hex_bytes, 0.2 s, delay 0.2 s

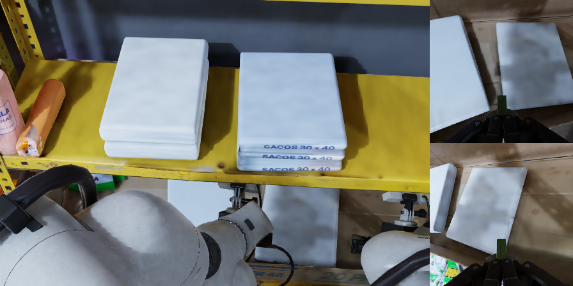R 275 994 602, -36 70 62, 93 34 16, 0. L 54 997 627, 26 76 60, 96 -13 -24, 0. Camera 1101, -1 75 66, 100 2 0

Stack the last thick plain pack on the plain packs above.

87489A9587C5847815FED8937C998C7FB806839FFE
